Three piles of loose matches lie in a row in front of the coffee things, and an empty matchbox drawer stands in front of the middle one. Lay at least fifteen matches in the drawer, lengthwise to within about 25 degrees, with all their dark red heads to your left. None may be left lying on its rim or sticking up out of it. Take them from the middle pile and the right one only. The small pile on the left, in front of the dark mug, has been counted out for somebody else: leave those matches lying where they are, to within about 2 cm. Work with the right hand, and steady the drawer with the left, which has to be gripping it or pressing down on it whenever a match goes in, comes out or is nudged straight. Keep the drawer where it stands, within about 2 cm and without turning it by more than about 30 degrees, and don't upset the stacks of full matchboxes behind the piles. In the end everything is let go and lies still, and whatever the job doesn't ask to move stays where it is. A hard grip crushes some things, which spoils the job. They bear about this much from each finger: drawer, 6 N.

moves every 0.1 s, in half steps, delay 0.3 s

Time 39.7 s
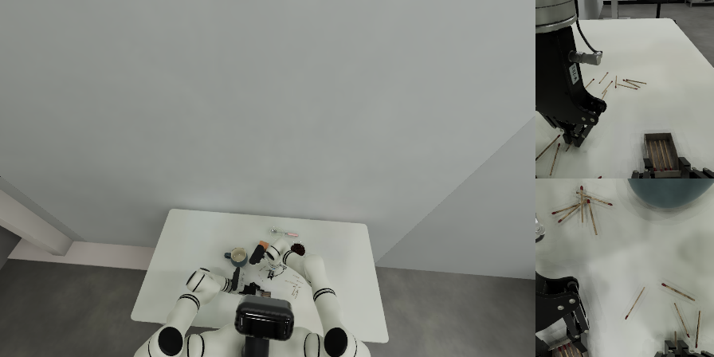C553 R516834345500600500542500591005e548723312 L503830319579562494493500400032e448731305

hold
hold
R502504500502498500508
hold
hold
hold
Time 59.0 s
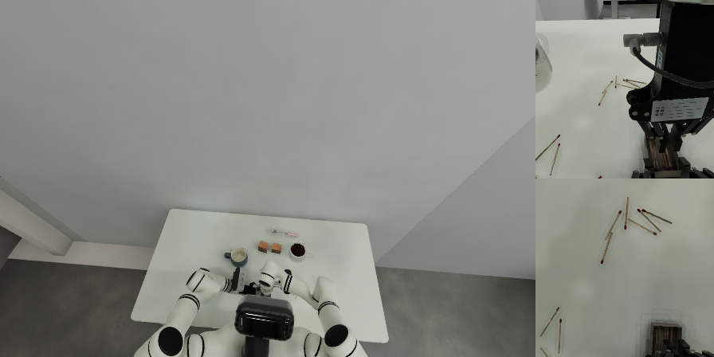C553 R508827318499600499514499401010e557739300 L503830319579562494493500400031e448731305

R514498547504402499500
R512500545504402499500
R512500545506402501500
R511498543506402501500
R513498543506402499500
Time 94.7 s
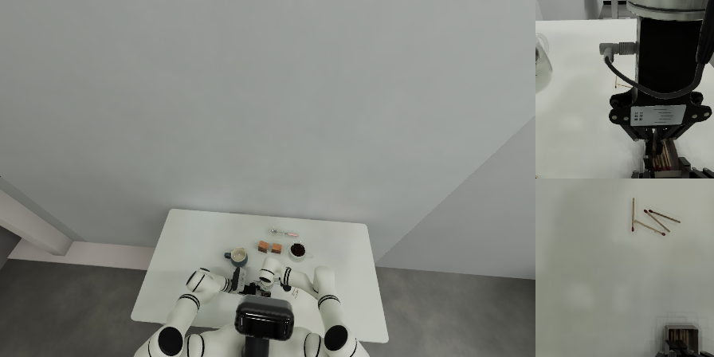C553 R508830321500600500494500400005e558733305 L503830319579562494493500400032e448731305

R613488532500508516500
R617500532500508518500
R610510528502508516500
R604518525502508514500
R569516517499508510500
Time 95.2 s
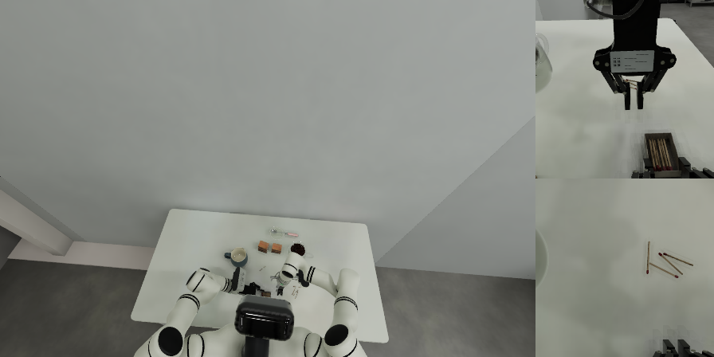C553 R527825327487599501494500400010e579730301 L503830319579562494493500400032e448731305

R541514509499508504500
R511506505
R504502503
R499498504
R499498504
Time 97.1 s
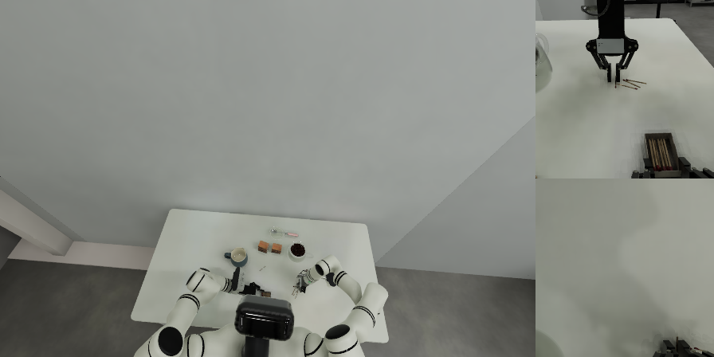C553 R548833330479598502490500400010e594729290 L503830319579562494493500400032e448731305

R499504496
R499504496
R499504496
R499504496500498500508
R499504496
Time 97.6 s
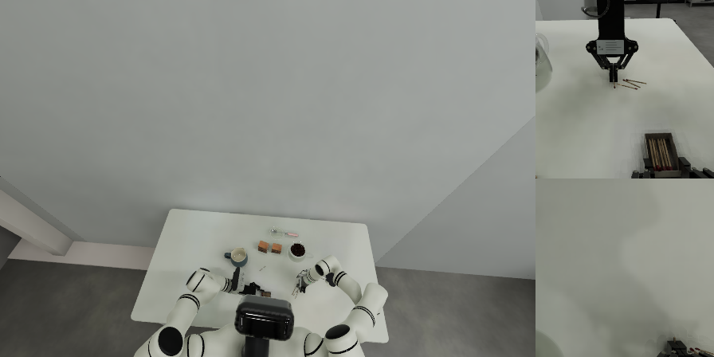C553 R548834331479598503490501400001e594729290 L503830319579562494493500400032e448731305

R499504496
R499504496
R499504496
R499504496
R499494496
R498482496
R478476489
R458474485
R422484476
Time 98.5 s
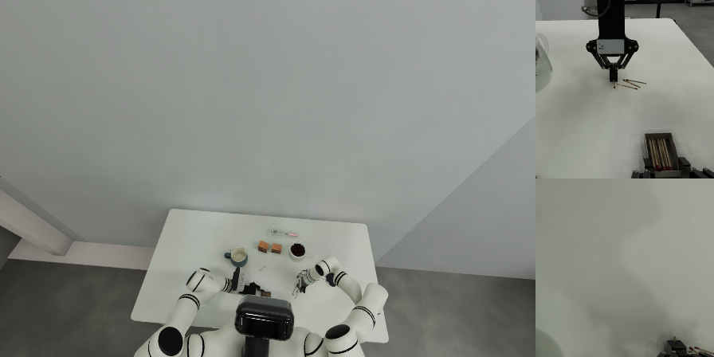C553 R548832330479598502491500400000e594730291 L503830319579562494493500400032e448731305

R397496467500494500500
R378500461498490502500
R378498463500492502500
R387500464500494502500
R393502465500492502500e424536508
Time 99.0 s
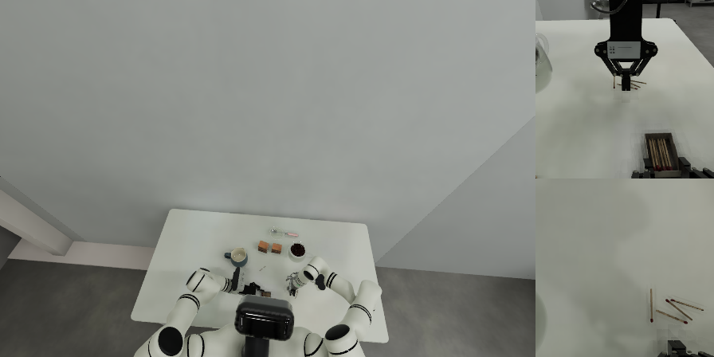C553 R529829324480598502490500400000e588732293 L503830319579562494493500400032e448731305

R429502477e446526501
R458502483
R487504494
R495502495
hold
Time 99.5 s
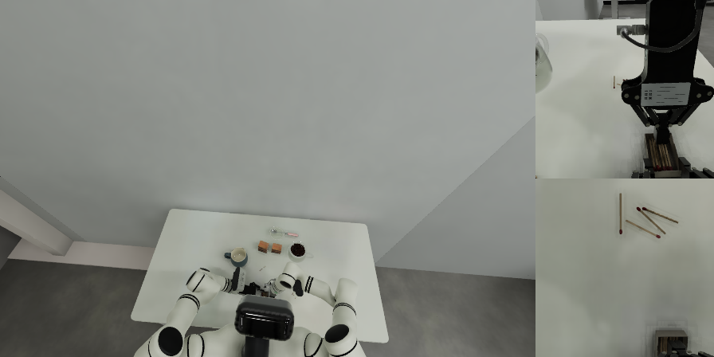C553 R509829318479598502493500400000e575738296 L503830319579562494493500400032e448731305

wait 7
R506496503500500498514
R513492506499500496511
R549488522499500492506
R583488536500500486500
R607496547499502480500
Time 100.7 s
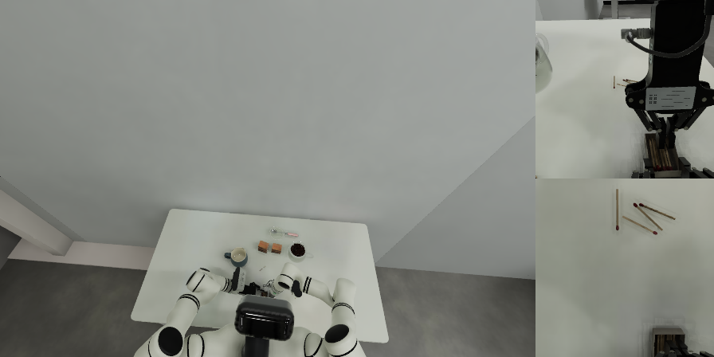C553 R509830317480598501494500400008e574738296 L503830319579562494493500400032e448731305

R609500547499502480500
R605502545500502482500
R596504540500502484500
R564504530501502490500e510496499
R535502518501502494500e503502496
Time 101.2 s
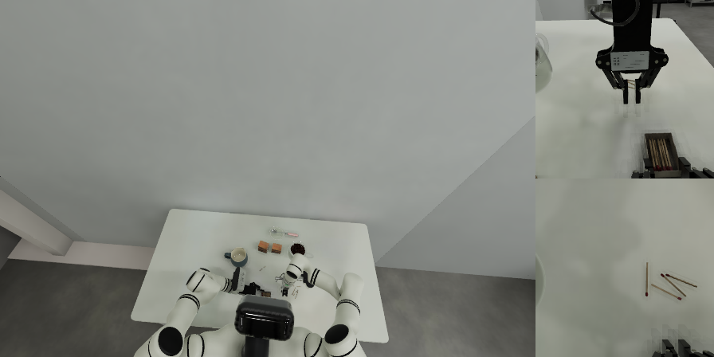C553 R533829326495600500495499400011e579733299 L503830319579562494493500400032e448731305

R515504504
R504502499
hold
hold
hold
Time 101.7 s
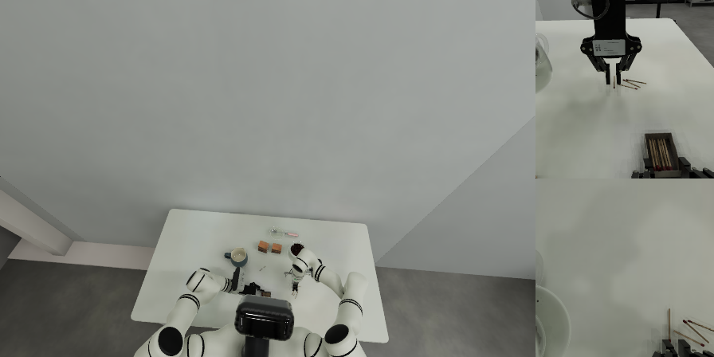C553 R542829331500600500494500400011e582731300 L503830319579562494493500400032e448731305

R516508500
R530514498
R536516499
R532518500
R518514500
R508512499
R502508502
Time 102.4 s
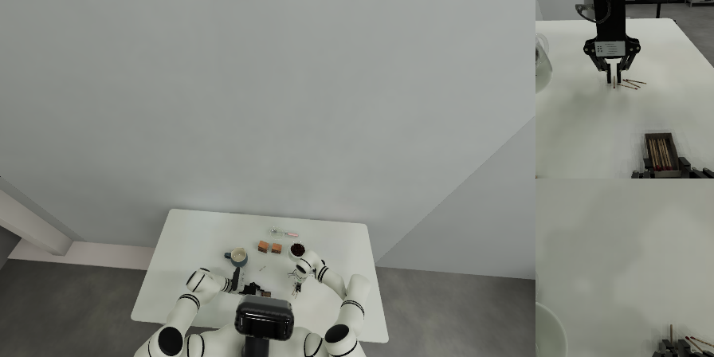C553 R547832330500600500495500400011e584732298 L503830319579562494493500400032e448731305

R500504500
R500504500500500500495
R500506500500500500495
R500504498498500500495
R502504500
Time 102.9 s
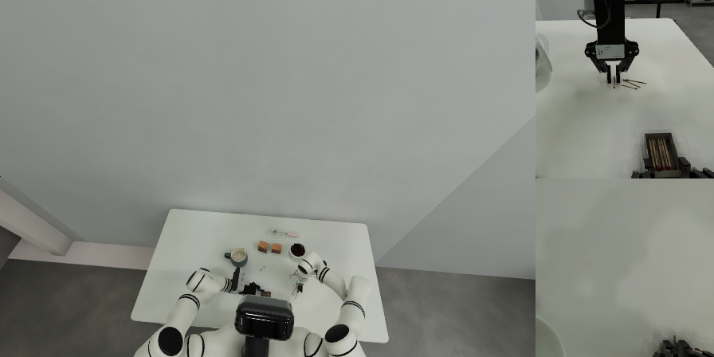C553 R548834331500600501494501400009e584732297 L503830319579562494493500400032e448731305

hold
hold
hold
hold
hold
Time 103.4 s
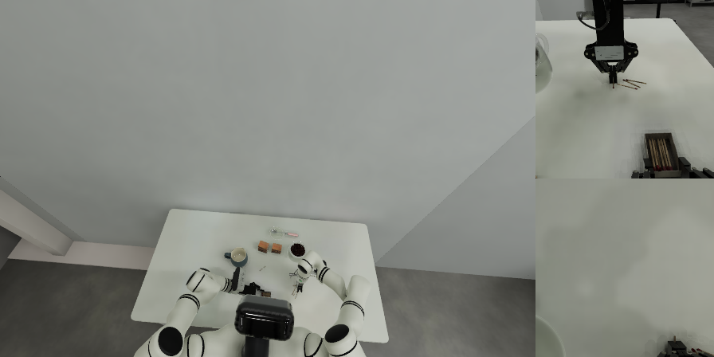C553 R548834331500600500495500400001e584732297 L503830319579562494493500400032e448731305

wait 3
R500490498
R500480498
R481472492
R461470491
R423482478
R395494467
R378498459
R380498461
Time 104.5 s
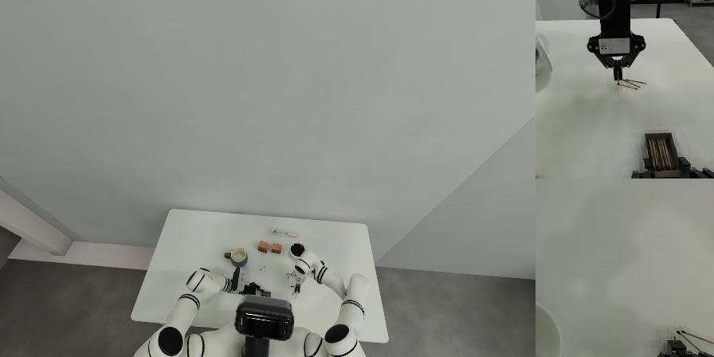C553 R543829328501600500493500400001e582732298 L503830319579562494493500400032e448731305

R388502462e415526501
R399506464e417520496
R430506475
R462504487
R488502498
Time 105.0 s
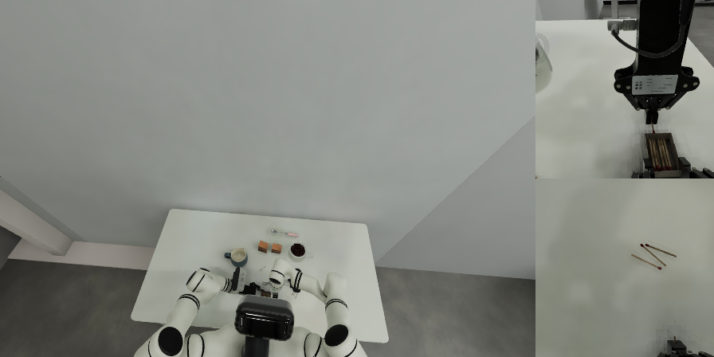C553 R513830318500600500493500400001e564737301 L503830319579562494493500400032e448731305

R494500499
hold
hold
hold
R500500502502502500507
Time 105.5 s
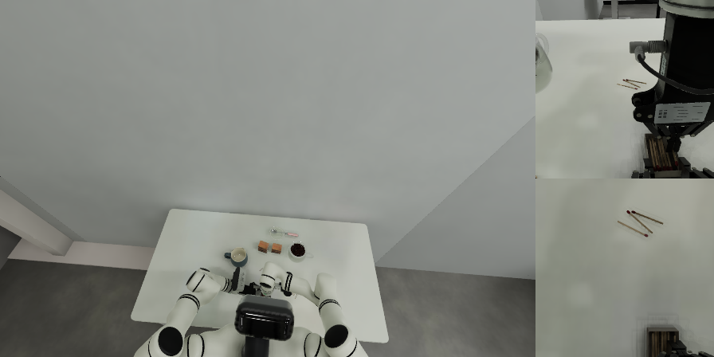C553 R508830316500600500494500400001e557738301 L503830319579562494493500400032e448731305

R500500502502502500507
R500500500500500500505
hold
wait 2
R506496501498494502507
R514490502496486502507
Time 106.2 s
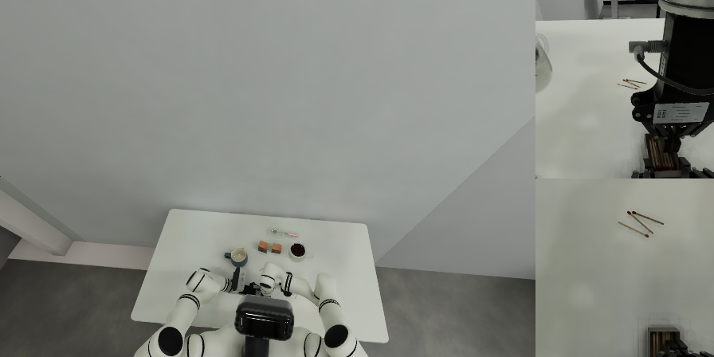C553 R508830316500600500494500400004e558738301 L503830319579562494493500400032e448731305

R550488510491454507500
R579488516487424512500
R606494527488418516500
R610498524487412522500
R606502523489422522500
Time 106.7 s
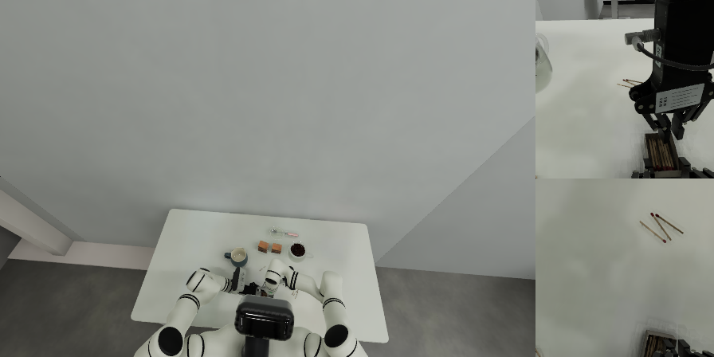C553 R513828316496600494523495403010e564736302 L503830319579562494493500400032e448731305

R596502522491428523500
R565502516496458515500
R535502510499484506500
R510500503499492504500
R504500503
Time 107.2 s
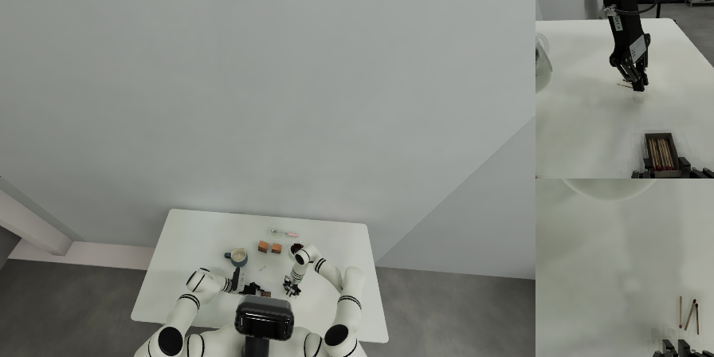C553 R539829320488597477586499449010e580728303 L503830319579562494493500400032e448731305

hold
hold
hold
hold
hold
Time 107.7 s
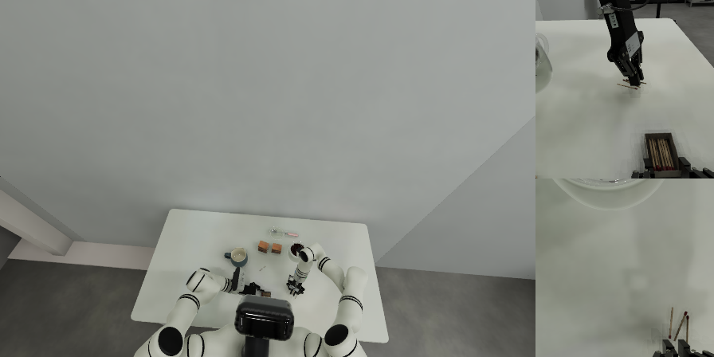C553 R540829321487596476588500452010e580727304 L503830319579562494493500400032e448731305

R508506515
R516512528
R514516529
R509516523
R502514512
R497512504
R496508501
R498504500
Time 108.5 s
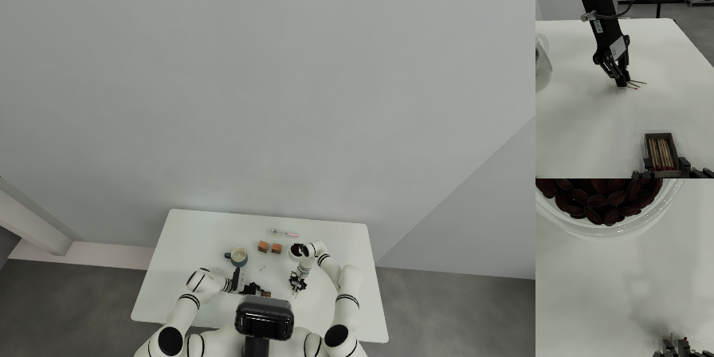C553 R544832326487596476588500452010e577727305 L503830319579562494493500400032e448731305

R498504500500502500495
R498506500500500500495
R498506498500500500495
R498504500
hold
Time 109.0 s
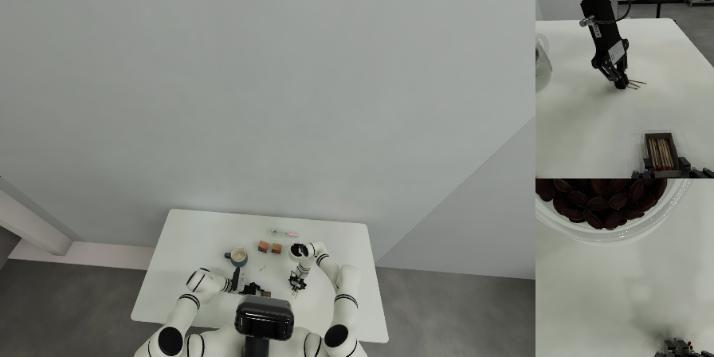C553 R543833326486596476588500452005e576728305 L503830319579562494493500400032e448731305

hold
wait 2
R500492500
R500482500
R483476494502516498500
R466476490503534496500
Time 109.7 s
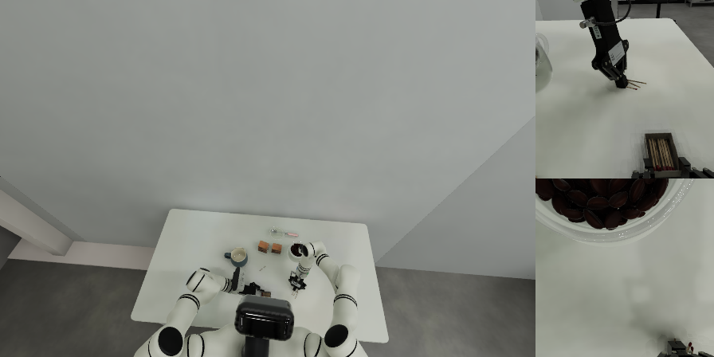C553 R543833326486596476587500451001e576728305 L503830319579562494493500400032e448731305

R439486481506556497500
R421498478506576497500
R409502469504580501500
R403502470502580504500
R407504469499572508500
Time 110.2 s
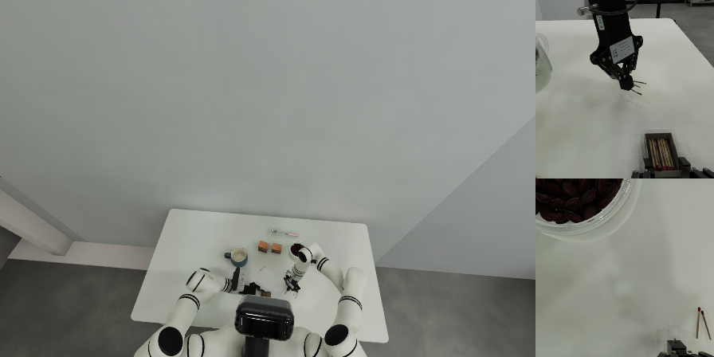C553 R533829325482597484564499423001e580729302 L503830319579562494493500400032e448731305

R412504471499566510500e471558449
R443504477499542506500e477546459
R463504480499518506500
R485502494500508502500
R494500497
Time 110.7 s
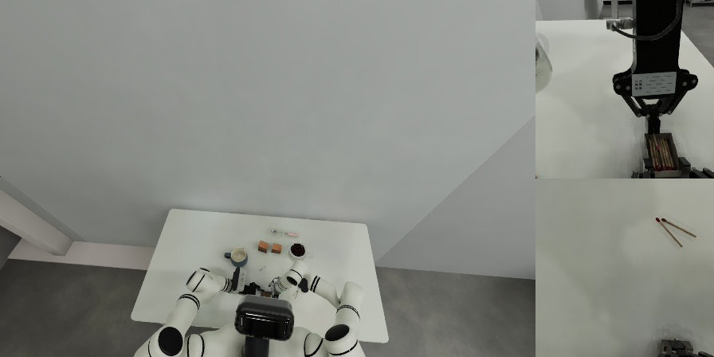C553 R510829318473596501498500400001e578739293 L503830319579562494493500400032e448731305

hold
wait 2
R498500498500500500507
R498498498500500500507
R498498498500500500505
hold
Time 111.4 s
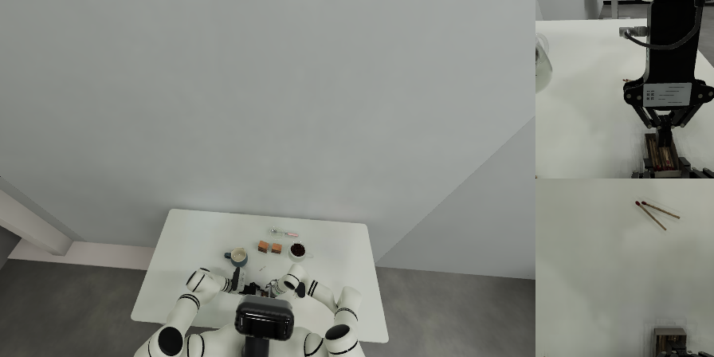C553 R509830318473596502494500400001e577742290 L503830319579562494493500400032e448731305

hold
hold
R506498501498508500507
R510494501498514498507
R537492507495548493505
R558490513490580487500
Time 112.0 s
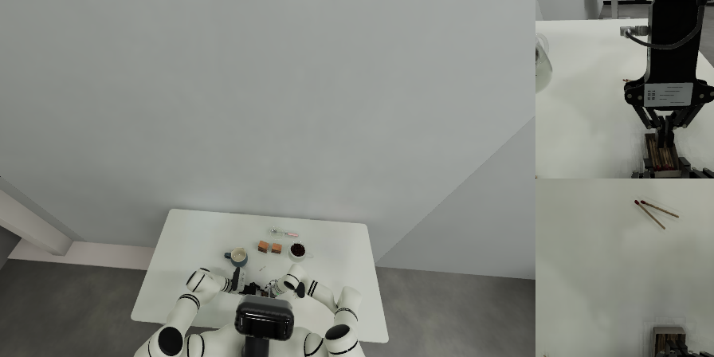C553 R509829318472596502493500400004e577742289 L503830319579562494493500400032e448731305

R572496509492592487500
R569500507495596489500
R571502505497600492500
R569502507503600494500
R571502505507600495500
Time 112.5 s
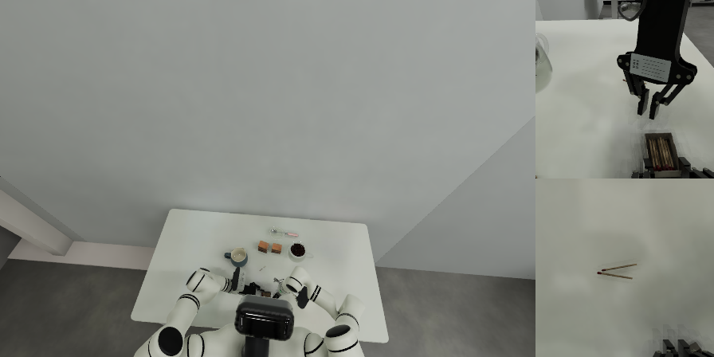C553 R524828321487599511429499430010e577746281 L503830319579562494493500400032e448731305

R571502505510600499500
R565504506512594500500
R559506505512584502500
R534506500508554503500e497504476
R518506498506526501500e514496496
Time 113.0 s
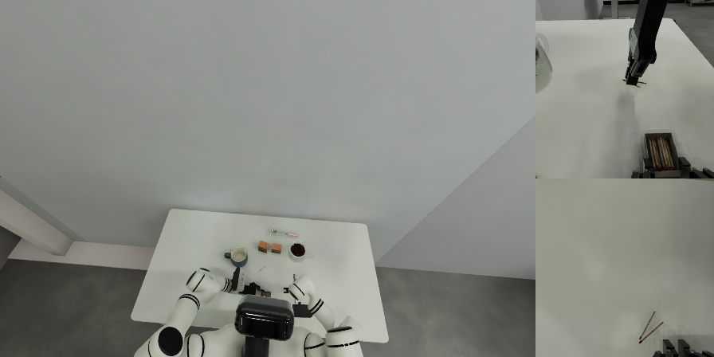C553 R541827324505597522400503508010e573752268 L503830319579562494493500400032e448731305

R512502502504508499500
R508500503
hold
hold
hold
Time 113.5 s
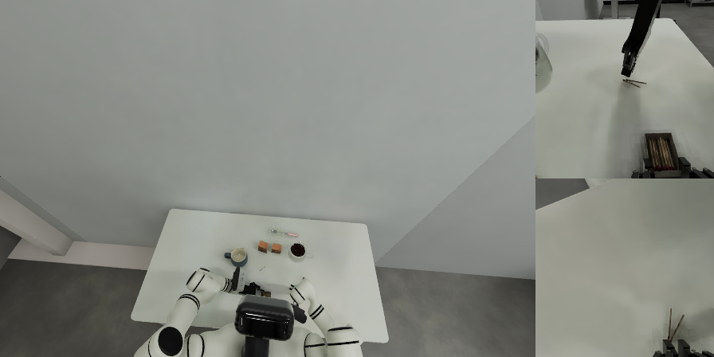C553 R547829324512596525409500542010e572753263 L503830319579562494493500400032e448731305

R494506485
R488514467
R486518466
R487518473e514496500
R492514485e522492515
R506512499
R506508503
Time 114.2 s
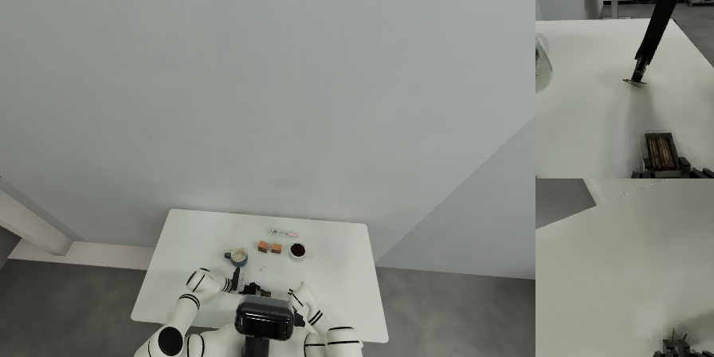C553 R544832318511596525410499543010e572753260 L503830319579562494493500400032e448731305

R502504500
R502504500498500500495e517492520
R502506500498500500495e519492524
R504504501500498498495
R504504501
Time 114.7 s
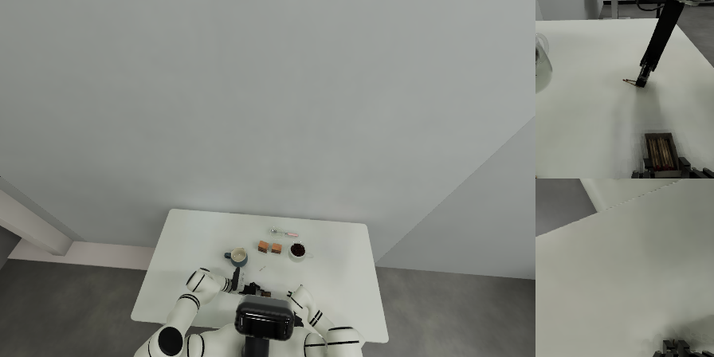C553 R544833318511596525409500542008e574752261 L503830319579562494493500400032e448731305

R502504500
R502502498e507496509
R504502498500500500508e507496509
R502502498
R502504498
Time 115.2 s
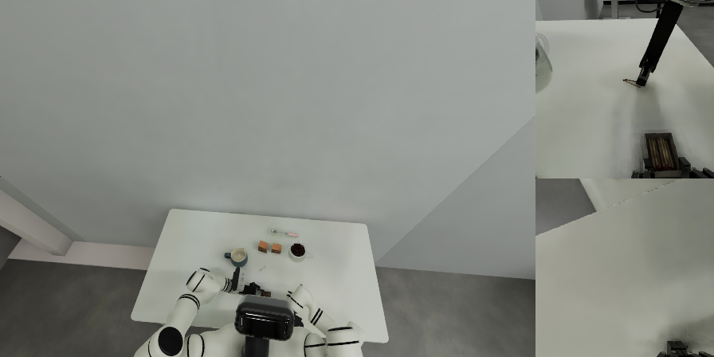C553 R544833318512596526409500542002e576751264 L503830319579562494493500400032e448731305

R502504498
R502502498
R502502498
R502492498
R502482498
R490476499496482499500
R478476501492464497500
